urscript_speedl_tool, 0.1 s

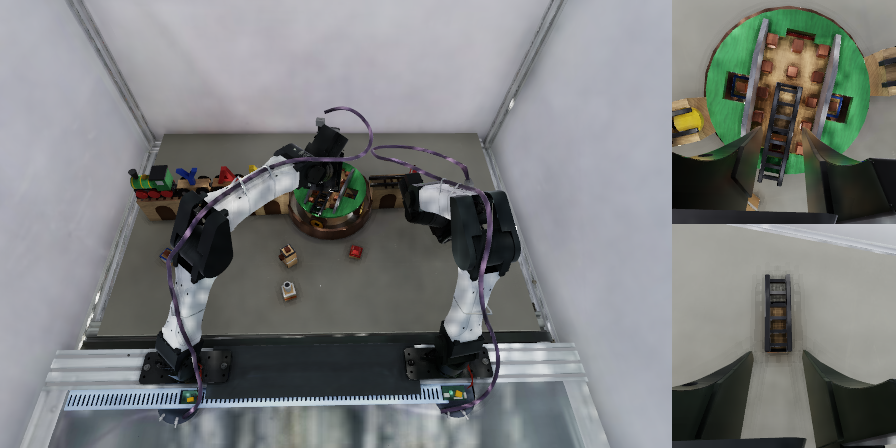R 344 852 542, 84 50 18, 23 -2 -97, 51. L -17 760 623, 13 75 65, 98 -3 -17, 39. Camera 902, 1 84 54, 100 -2 0

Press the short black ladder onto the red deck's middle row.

speedl(in_tool([0.000, 0.000, 0.000, 0.00, 0.00, 0.00]), a=5) # right
rq_move(99) # right
speedl(in_tool([-0.119, -0.092, -0.222, -0.71, 0.22, 0.54]), a=5) # left
rq_move(116) # left
